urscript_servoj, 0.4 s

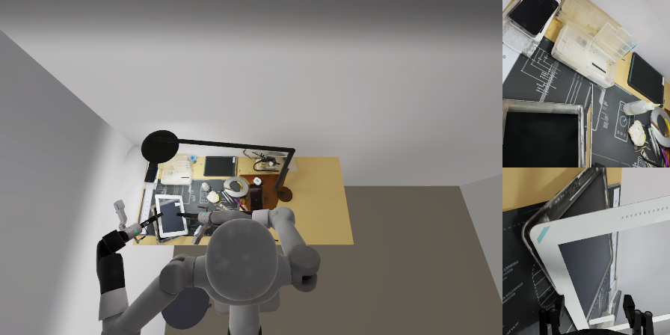R joints 46 -9 -99 -67 -41 3 9, 255 359 52, 11 90 -43, 6 42 90, 69. L joints 70 46 -64 -111 -103 62 -6, 244 450 164, 53 -36 -77, 28 -78 56, 15. Camera 79 -25 1312, 35 -2 -94, -2 -100 1
servoj([0.8049, -0.1508, -1.7218, -1.1664, -0.7200, 0.0564, 0.1525]) # right
rq_move(0) # right
servoj([1.2157, 0.8058, -1.1139, -1.9452, -1.7997, 1.0838, -0.1064]) # left
rq_move(199) # left

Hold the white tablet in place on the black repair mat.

servoj([0.8025, -0.1485, -1.7161, -1.1687, -0.7277, 0.0550, 0.1578]) # right
servoj([1.2757, 0.8320, -1.1187, -1.9214, -1.7738, 1.0400, -0.1680]) # left
rq_move(255) # left
